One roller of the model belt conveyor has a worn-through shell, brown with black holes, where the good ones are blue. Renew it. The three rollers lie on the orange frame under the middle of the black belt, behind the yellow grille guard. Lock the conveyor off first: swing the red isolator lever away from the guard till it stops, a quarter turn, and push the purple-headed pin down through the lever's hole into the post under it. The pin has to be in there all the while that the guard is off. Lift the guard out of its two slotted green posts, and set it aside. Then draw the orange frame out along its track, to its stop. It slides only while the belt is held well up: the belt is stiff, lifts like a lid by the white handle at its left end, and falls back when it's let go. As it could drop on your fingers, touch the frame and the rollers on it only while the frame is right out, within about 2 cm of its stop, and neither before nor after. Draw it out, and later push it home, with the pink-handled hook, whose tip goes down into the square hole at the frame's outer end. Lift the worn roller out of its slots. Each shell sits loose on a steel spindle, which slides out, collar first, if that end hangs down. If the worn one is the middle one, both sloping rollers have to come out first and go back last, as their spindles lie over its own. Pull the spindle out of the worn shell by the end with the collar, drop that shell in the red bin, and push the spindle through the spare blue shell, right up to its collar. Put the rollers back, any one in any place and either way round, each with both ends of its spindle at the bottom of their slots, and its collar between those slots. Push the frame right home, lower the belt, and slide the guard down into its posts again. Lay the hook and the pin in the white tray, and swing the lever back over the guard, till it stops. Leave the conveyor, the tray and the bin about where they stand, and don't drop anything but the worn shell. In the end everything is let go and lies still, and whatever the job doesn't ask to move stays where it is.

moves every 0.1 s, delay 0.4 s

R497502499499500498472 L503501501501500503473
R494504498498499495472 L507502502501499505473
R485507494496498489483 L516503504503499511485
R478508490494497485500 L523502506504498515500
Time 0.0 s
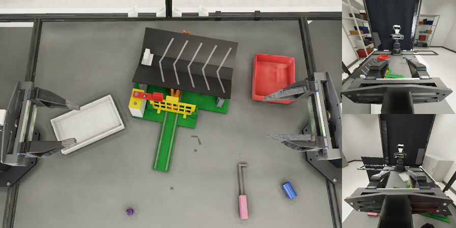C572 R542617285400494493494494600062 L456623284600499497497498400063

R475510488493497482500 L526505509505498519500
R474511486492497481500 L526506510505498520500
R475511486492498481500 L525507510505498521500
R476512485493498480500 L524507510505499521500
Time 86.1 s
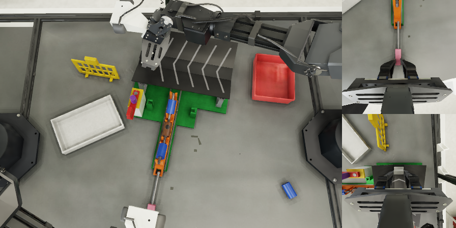C572 R482680350467594503518503598033 L487690240512588546598498479021

R496497500 L499501505
R496497500 L499501505
R496497500 L499501505
R497499500 L499501505
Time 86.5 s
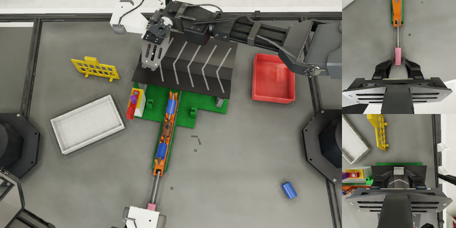C572 R482681350467595503517503598049 L487692240512588546598498479039

R499495500 L499497505
R499490500 L498493505
R500478499500502500500 L498483505
R501468497500504500500 L498472505
R503469493501509501495 L494464512496499500505
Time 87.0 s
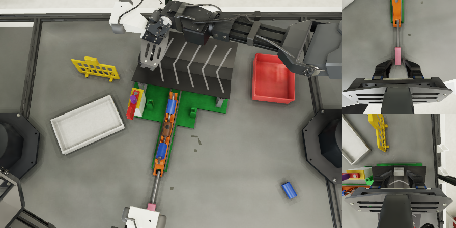C572 R481680350467594503517503598049 L487692240512588546598498479039

R504471489502514502495 L489462519492499500505
R505478489501513502500 L487469522492499501500
R507486489501513501500 L485475527492499502500
R509490490501514500500 L482477529491499502500
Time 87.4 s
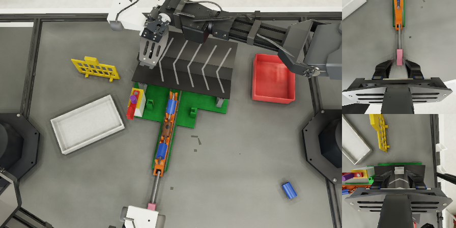C572 R481677349468595503521504598048 L485688241510588547598500479040

R509491490501514500500 L481477530490499501500
R509491489501514501500 L480477531490499501500
R508492488501514501500 L479477531490499502500
R509491489501514501500 L479478530490499502500
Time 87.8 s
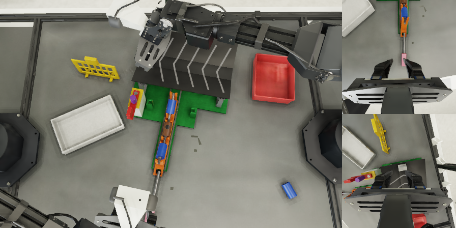C572 R482672345468594509537503593045 L481678248509592539598499479043

R509492489501514500500 L479480531490499502500
R509492489501515500500 L478480531490499502500
R509492489502514500500 L478481530490499503500
R510493489501514500500 L478481529490499503500
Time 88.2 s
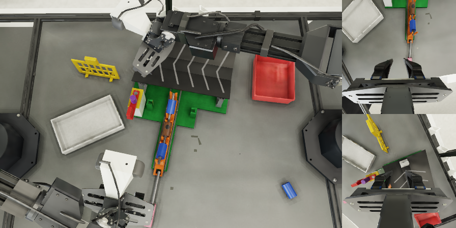C572 R484671342470594514553504585045 L474670258507596528598499479043

R510493488501514500500 L477481530490498503500
R511493490501514499500 L478481530490498502500
R510493490501514499500 L478481530490498503500
R511493490501515500500 L478482529490499503500
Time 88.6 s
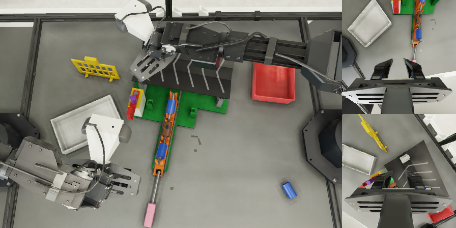C572 R486670338473594520567504574045 L467662268505599516598498478043

R510493490502515500500 L479483528491499503500
R511493488502517500500 L486490518494499502500
R513494486501519499500 L493497508497498502500
R514493484501520499500 L497503501
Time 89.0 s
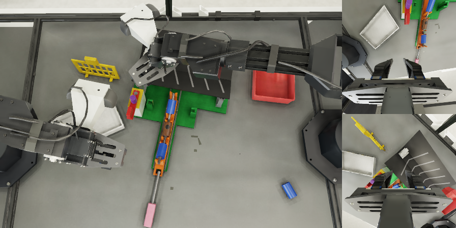C572 R488669334477594524579504561045 L460654278503600504598498479043

R514493484501521499500 L498503500
R514493484502521499500 L499503501
R513493485502521499500 L499503501
R513492485502521500500 L499503501
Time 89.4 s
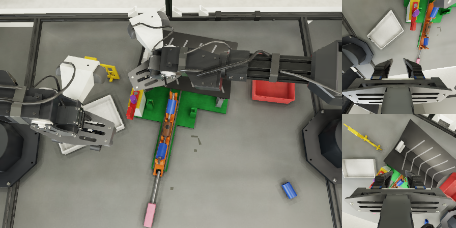C572 R491669329483594528591504542045 L456650284502600497598498480043

R512490485502522500500 L499503501
R511492486502522500500 L499503501
R510493487502521500500 L500503500
R507496493501514500500 L500503501
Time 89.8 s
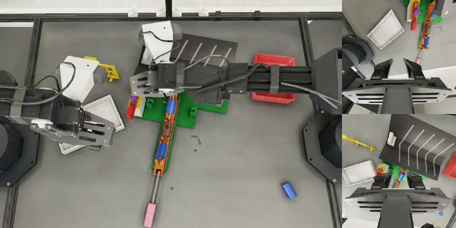C572 R495668322492595532599503516045 L456650284501600497598498480043

R505503497501507499500 L500503501
R504509501501505499500 L500503501
R504512501501504499500 L500502500
R505514501501503498500 L500502500
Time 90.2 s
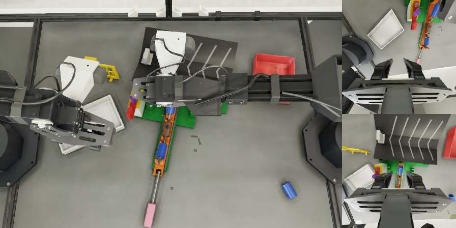C572 R498667317500594533600504491045 L455650284501600497598498480043

R505514500501502498500 L500502500
R506513501501503498500 L500502500
R506514500501503498500 L500502501
R506512501501502497500
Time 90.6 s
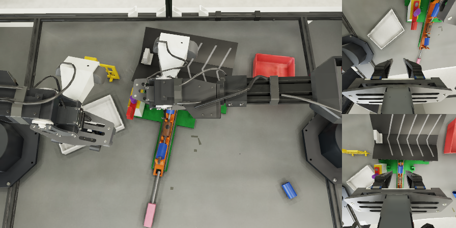C572 R498668316500594533599505486045 L455650284501600497598499480043

R505509502501501497500
R505507502501501497500
R505505502
R505505502
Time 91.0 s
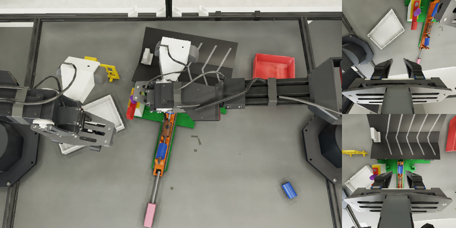C572 R498670315500594533599505484045 L455651284500600497598499480043

R505504502
R505504502
R504504502
R504503502
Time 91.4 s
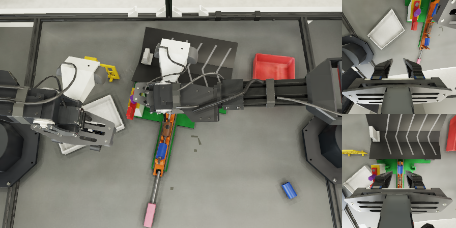C572 R498672315501594533599504484045 L455651284500600497598499480043

R504504502
R503503502
R504503502
R503503502
R503503502
R504503502
R504506502
R503508501
R504514501
R503519501
R503521501
R503521501
R504515502
R504513502
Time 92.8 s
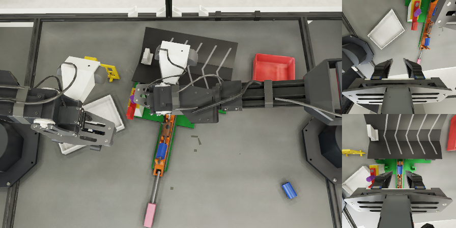C572 R499674315502594533599504484045 L455651284500600497598499480043

R505512502
R504512502
R504511502
R504512503
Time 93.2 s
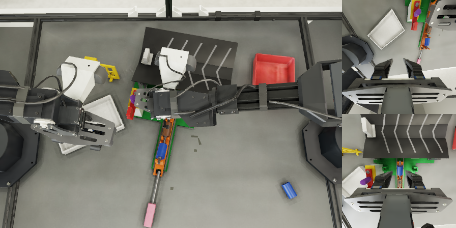C572 R498679315502594533599504484045 L455651284500600497598499480043

R504513502
R505510502
R505507502
R504504502
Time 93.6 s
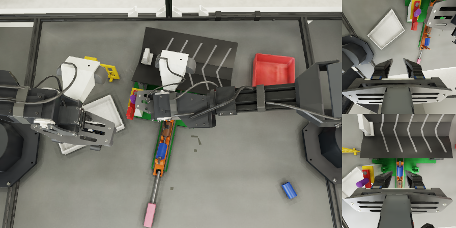C572 R498682315502594533599504484045 L455651284500600497598499480043

R504504502
R504504502
R504503502
R504503502
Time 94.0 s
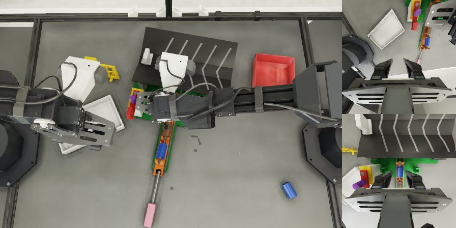C572 R498684315502594533599504484045 L455651284500600497598499480043

R503502501
R503502501
R502501501
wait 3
R500500500500501500460
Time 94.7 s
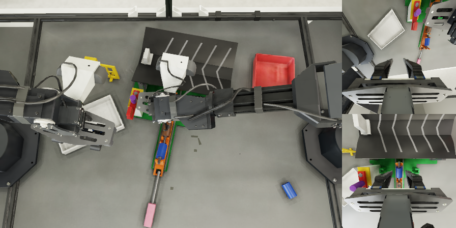C572 R499685315503594534599503483045 L455651284500600497598499480043

R500500500500500500460
R500500500500500500469
R500500500500500500480
R500500500500500500480
R500500500500500500480
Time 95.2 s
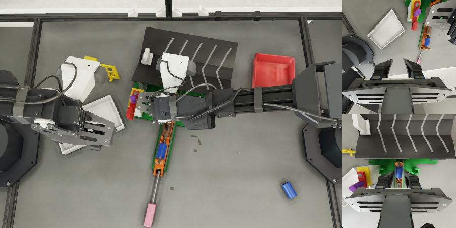C572 R499685315503594534599503483026 L455651284500600497598499480043

R500500500498500501490
R500499500497500501490
R500496501491500502490
R500494500486500503490
R500489499483501504490
R499483500481502505490
R499477501482502504490
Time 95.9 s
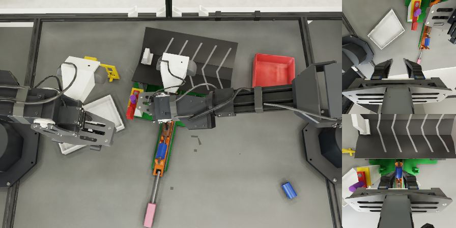C572 R499685315503595532599503483020 L455651284500600497598499480043

R498470501483502505490
R498461501489501504490
R498454502494501504490
R498464502498501503490
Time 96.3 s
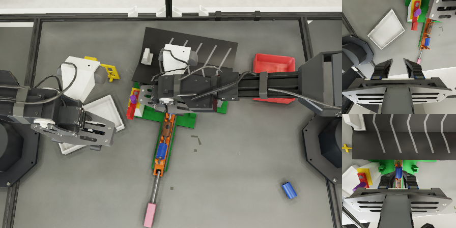C572 R500684314500599513599502483020 L455651284500600497598499480043

R496476504499501504490
R495484504500501504490
R495486504500500504490
R495487504500500504490
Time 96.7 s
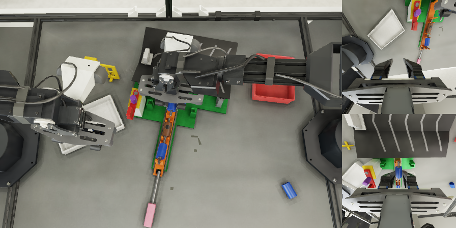C572 R500676313500600501598500482020 L455651284500600497598499480043

R496487504500501504490
R496487504500501504490
R495487504500500504490
R495487504500500504490
R496487504500501504490
R496487504500501504490
R496487504500500504490
R496487504500500504490
R496487504500501504490
R496487504500501504490
R496488504500501504490
R501485501500502504490 L505502500
R508483498500503504490 L511503499
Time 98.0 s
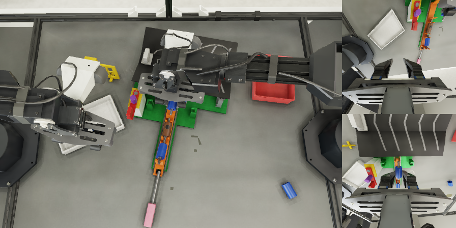C572 R500674313500600500598500482020 L455651284500600497598499480043

R520485492500506503490 L523507499
R530487486499508503490 L533508499
R529489486499507503490 L532507499
R529497484499507502490 L534507499
R530505482500507502490 L537508499
R531509482500508502490 L539508499
